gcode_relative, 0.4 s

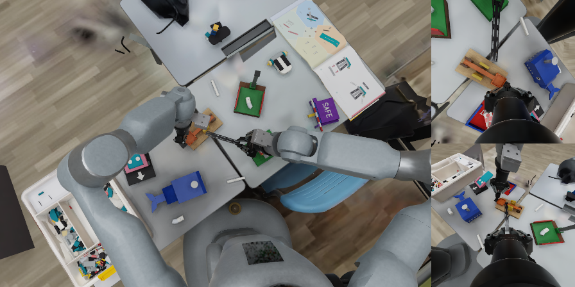R 407 -10 102, 21 46 -87, 92 -40 1, 15. L 435 192 35, -25 9 -97, -91 33 26, 0. Camera 257 85 1165, 14 -2 -99, -10 -100 0

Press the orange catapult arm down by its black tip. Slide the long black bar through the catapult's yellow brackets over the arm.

T1 G91 G1 X-17.1 Y14.6 Z-20.3 A0.1 B0.4 C-16.3 S0.0
T2 G91 G1 X0.4 Y0.3 Z-0.5
